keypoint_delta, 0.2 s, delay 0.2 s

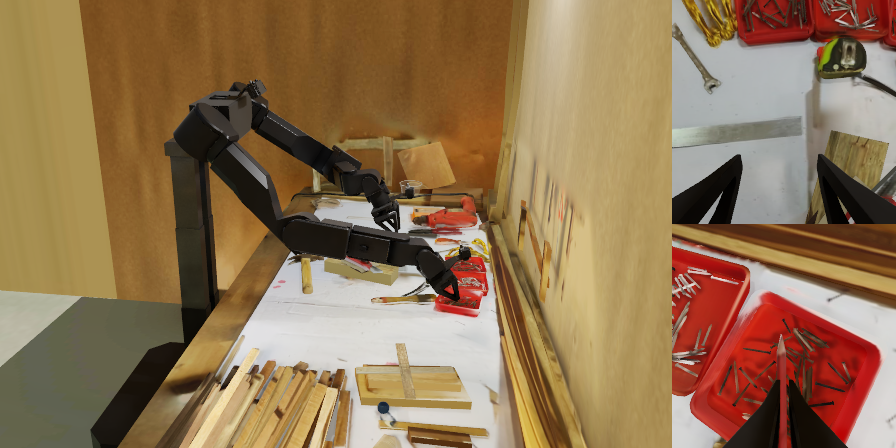R 320 780 1570, 59 80 10, 16 0 -99, 6. L 180 687 1830, 46 88 -10, -19 -1 -98, 57. Camera 807, 0 34 94, 100 0 0

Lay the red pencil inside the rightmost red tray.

R501498500501501493499501506 L500500500499500496501500504
